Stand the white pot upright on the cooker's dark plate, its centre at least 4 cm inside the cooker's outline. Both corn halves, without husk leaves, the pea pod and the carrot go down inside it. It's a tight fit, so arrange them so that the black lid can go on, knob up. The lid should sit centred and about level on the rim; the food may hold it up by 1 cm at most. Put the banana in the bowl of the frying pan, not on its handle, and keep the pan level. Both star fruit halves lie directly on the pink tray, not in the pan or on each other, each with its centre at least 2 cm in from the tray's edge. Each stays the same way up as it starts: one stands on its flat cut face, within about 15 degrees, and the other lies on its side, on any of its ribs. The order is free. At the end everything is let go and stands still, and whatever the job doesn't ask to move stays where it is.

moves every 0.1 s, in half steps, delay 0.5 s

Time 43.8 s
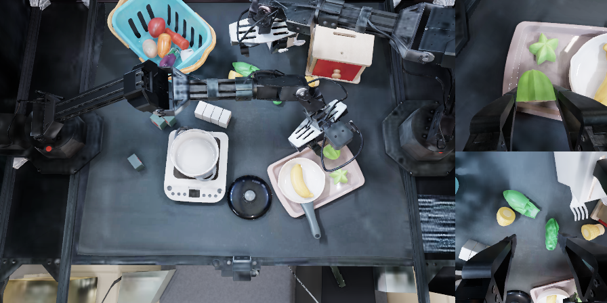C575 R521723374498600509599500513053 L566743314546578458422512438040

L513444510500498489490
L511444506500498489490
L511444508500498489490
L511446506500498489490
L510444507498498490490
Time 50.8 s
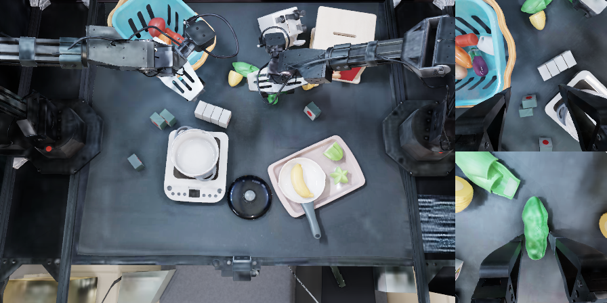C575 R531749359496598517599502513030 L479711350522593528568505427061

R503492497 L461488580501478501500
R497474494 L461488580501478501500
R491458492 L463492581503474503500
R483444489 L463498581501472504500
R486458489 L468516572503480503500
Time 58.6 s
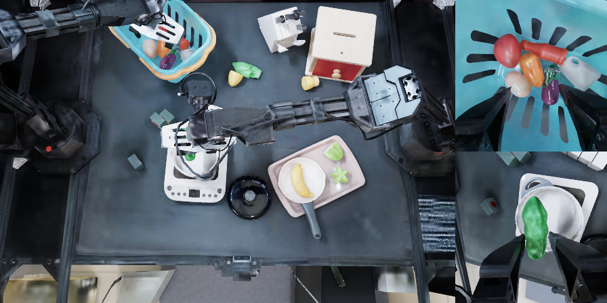C575 R479716311470595513595529511030 L458731389502595531590512458061

hold
hold
R490518496 L499522510500500500486
R483538492497502500490 L499544518500502500486
R484552493 L493566524500500503492
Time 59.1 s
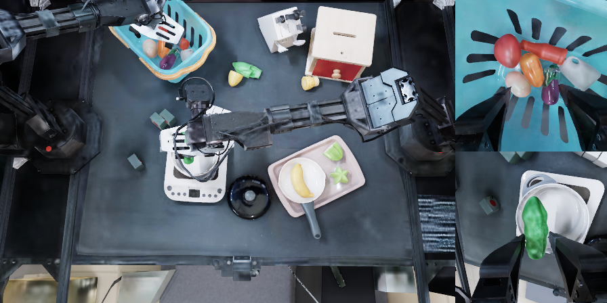C575 R478719310471595513595528511030 L458731389502595531590512458061

R490558493 L493572524
R496562499 L495566520
R503570500 L496562516
R504560501 L493550510
R504550501 L493538507
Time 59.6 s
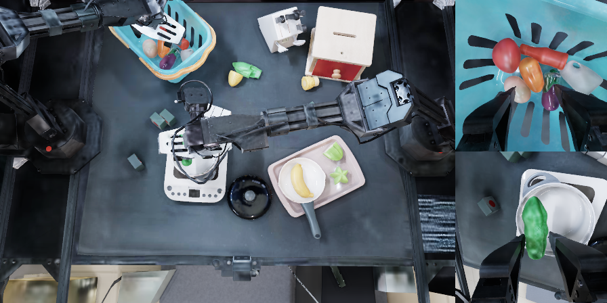C575 R476724309471595512595528510030 L458735392503595532590511458049

R503536503 L492526503
R501526501 L492520503
R504518501501500499514 L492518500497500503460
R504514501501502499509 L492516500499500501460
R504510501501502499507 L491514497497500503464
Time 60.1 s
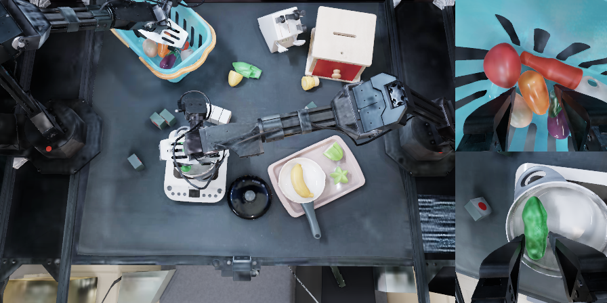C575 R476734309470595512595529510030 L459745395503594533590512458049

R504508499 L491514497497500503465
R506508500 L491514497497500503466
R504506499 L490512496497500503466
R504506501 L490512496
R504506499 L491514497
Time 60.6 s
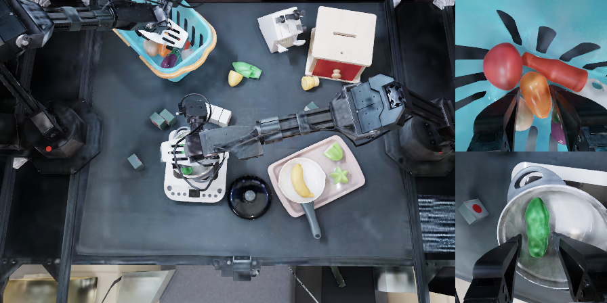C575 R475737309470594512595529510038 L459746396504594533590511458035

R508480497 L491514497
R514456497 L491514497
R517430494 L491486497
R513404493 L491460497
R516402498 L493434499
R521406507 L499418501
R538430524500508500524 L501412504
R556452541503518494524 L501412504
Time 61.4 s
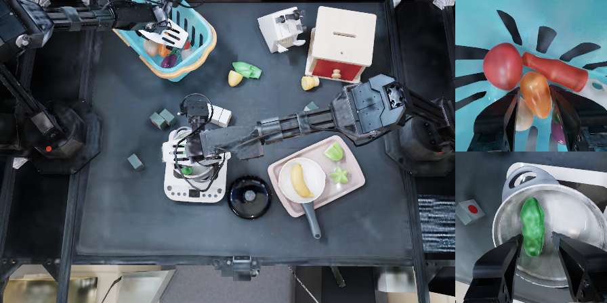C575 R477736309472595513596527510038 L459746396503594533590512458035

R567474552503524491515 L504414496
R570482557503526491500 L507416487
R570486560503524491500 L517428466500500494490
R571490559504524490500 L524438450500498494490
R573490557503524491500 L532450433500496492490
